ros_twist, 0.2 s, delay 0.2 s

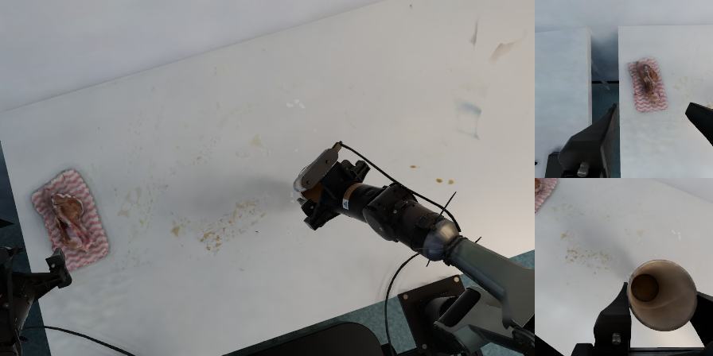R 285 -134 102, 44 27 -85, 52 -86 0, 68. L 288 374 145, 60 0 -80, 2 -100 1, 98. Camera 108 12 1010, 24 -7 -97, -28 -96 0

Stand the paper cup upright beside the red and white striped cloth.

right_twist: {linear: {x: 0.018, y: 0.090, z: 0.001}, angular: {x: -0.01, y: 0.02, z: 0.11}}
right_gripper: {position: 0.065}
left_twist: {linear: {x: 0.000, y: 0.000, z: 0.000}, angular: {x: 0.00, y: 0.00, z: 0.00}}
left_gripper: {position: 0.099}
